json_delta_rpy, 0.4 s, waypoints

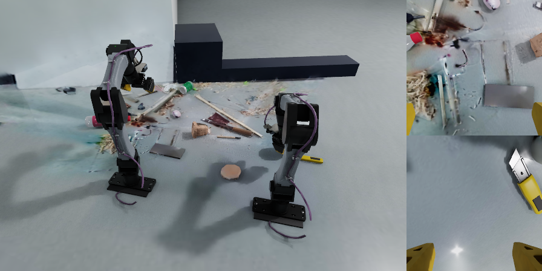R 248 -329 126, 6 -27 -96, 74 -63 23, 60. L 282 357 310, 49 -1 -87, 1 -100 1, 93. Camera -698 -183 850, 78 19 -60, 24 -97 -1

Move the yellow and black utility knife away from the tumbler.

{"right": {"position": {"x": -30.9, "y": -45.0, "z": -5.6}, "rotation": {"roll": 10.7, "pitch": -0.3, "yaw": -41.9}}}
